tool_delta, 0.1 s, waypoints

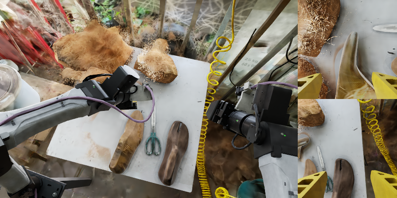R 221 558 179, -15 85 50, 90 33 -28, 58. L -61 660 301, 31 83 47, 10 46 -88, 67. Camera 762, 0 93 38, 100 0 0

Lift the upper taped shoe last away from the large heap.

R499502506500498501501 L500500500500500499499
